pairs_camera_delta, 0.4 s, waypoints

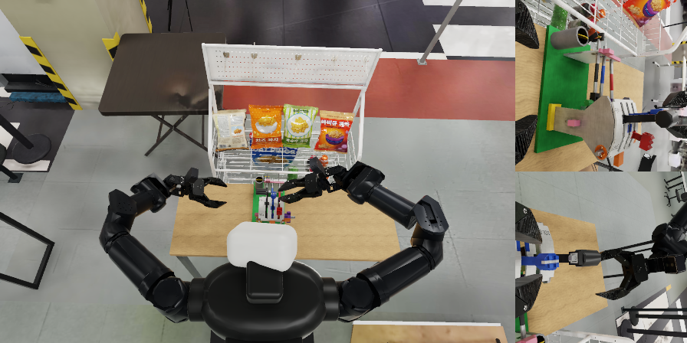R 91 92 1228, -87 28 40, 4 -77 64, 36. L -131 102 1340, 88 20 43, 5 86 -50, 80. Camera 1347, 1 -50 -86

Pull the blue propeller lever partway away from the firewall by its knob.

R: position x=-25 y=+7 z=+14 rotation rx=-0.7 ry=-2.4 rz=-2.1 grip=+1 | L: position x=+0 y=+0 z=+0
